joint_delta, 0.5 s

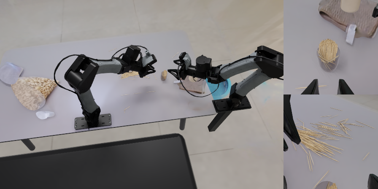R joints 61 77 23 38 9 2, 210 -77 149, 60 76 -27, 79 -62 1, 72. L joints -48 91 49 3 27 19, 222 34 124, 13 -82 -56, -99 -16 2, 19. Camera -468 199 1037, 50 -7 -86, -14 -99 0

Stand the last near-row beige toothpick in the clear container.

R502497504498505502501 L500500501499500500501
